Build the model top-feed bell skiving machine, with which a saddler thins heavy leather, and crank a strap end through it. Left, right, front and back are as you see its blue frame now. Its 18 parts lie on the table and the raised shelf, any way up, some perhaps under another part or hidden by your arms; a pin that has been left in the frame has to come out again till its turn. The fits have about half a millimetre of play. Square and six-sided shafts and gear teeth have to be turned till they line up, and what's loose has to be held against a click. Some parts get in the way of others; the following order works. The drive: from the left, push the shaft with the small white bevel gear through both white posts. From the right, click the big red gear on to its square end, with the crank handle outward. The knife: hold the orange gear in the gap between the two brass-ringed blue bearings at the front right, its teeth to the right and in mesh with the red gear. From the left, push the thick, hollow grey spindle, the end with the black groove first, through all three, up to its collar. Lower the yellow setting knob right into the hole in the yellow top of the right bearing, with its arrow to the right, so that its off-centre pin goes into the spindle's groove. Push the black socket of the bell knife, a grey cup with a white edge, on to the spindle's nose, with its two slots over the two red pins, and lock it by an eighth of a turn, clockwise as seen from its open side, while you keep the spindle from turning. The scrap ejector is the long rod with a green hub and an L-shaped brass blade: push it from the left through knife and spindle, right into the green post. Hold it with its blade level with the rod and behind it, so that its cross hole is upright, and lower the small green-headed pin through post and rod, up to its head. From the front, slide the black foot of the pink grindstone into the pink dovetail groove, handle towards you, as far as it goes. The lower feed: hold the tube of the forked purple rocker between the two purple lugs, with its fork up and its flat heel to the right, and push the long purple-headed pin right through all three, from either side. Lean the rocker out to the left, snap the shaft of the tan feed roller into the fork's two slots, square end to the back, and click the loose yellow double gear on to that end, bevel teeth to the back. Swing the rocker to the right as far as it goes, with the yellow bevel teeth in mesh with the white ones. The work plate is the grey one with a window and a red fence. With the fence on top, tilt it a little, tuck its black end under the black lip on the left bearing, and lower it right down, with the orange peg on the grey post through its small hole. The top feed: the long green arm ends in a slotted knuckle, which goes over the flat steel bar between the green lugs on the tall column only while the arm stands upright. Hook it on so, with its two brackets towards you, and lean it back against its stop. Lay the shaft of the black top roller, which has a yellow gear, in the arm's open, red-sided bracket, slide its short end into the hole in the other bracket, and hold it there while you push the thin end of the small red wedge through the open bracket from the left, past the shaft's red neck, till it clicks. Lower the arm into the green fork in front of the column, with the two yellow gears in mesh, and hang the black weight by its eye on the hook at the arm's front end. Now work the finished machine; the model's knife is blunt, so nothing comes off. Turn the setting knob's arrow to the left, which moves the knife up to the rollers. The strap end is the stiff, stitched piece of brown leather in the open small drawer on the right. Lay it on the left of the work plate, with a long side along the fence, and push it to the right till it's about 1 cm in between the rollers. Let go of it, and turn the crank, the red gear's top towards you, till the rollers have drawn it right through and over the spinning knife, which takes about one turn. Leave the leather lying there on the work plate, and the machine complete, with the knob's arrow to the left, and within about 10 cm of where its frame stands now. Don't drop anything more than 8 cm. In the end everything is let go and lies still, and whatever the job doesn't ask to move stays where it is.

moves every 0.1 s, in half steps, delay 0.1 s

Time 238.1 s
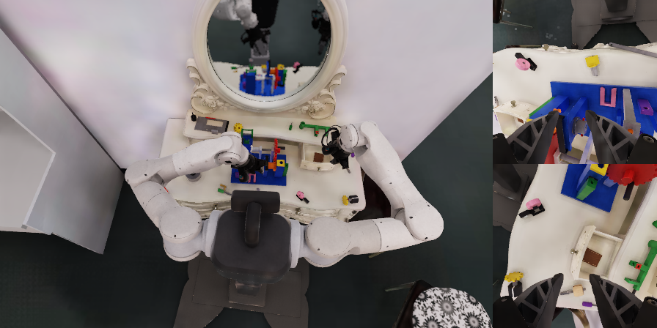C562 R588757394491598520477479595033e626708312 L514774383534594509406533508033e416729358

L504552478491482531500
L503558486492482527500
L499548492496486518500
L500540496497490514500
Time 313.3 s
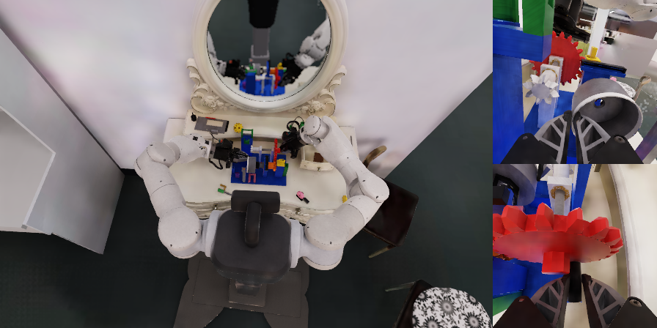C562 R542791422450586511506490599015e605731344 L506790411596526489494482402001e424715367

L506500500
L506500500
L506500500
L506500500
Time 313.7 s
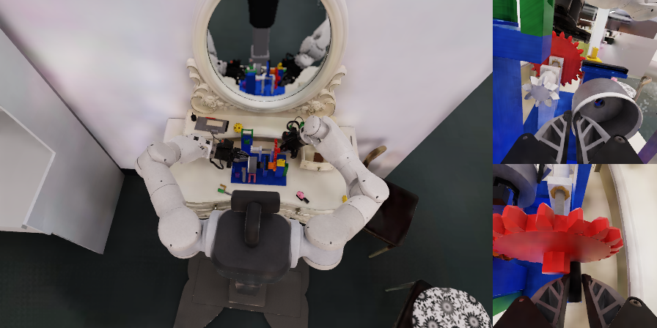C562 R542791422450586511506491599015e605731344 L507790411596526489494482402001e425715367

L508500499
L510498499498500496499
L508500497
L504500498
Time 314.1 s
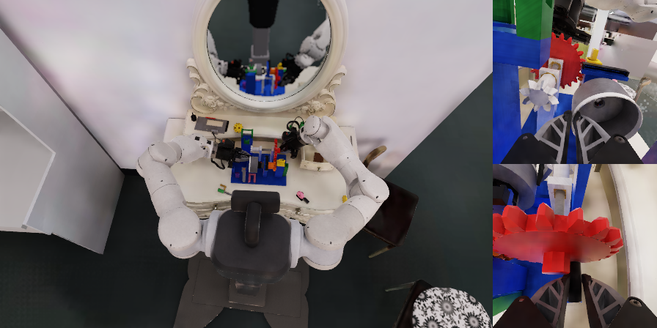C562 R542791422450586511506491599015e605731344 L508790411596525489494482402001e425716367

L506498500
L508500499
L508500499
L506500500
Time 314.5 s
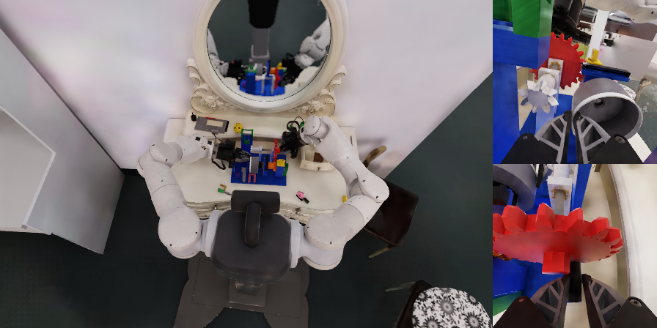C562 R542791422450586511506491599015e605731344 L509790411596524489494482402001e425716367

L508500499
L508500497
L508500497
L506498498
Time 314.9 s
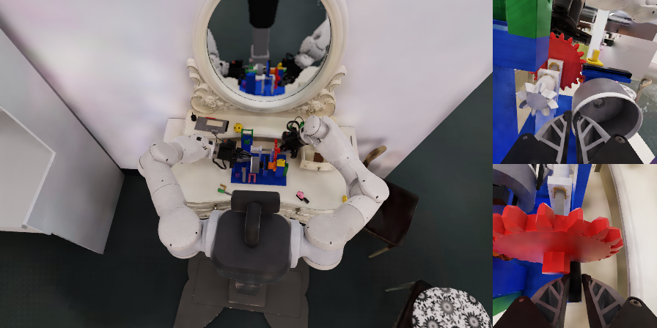C562 R542791422450586511506491599015e605731344 L510790411596524489494482402001e426716367

L508498497
L510498497
L500500500
hold
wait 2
